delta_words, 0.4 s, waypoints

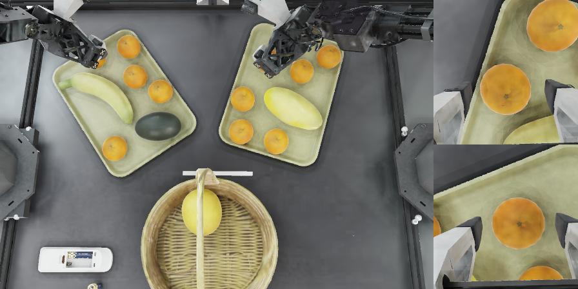R 94 776 429, -32 92 23, 60 0 80, 63. L -291 775 445, 22 93 31, 81 0 -58, 63. Camera 839, -2 96 27, 100 2 0

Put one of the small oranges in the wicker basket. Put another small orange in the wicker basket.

R right 7 down 39 near 3 tipnear 1 tipright 2 close 5 L left 5 down 33 near 5 tipnear 1 tipleft 1 close 6
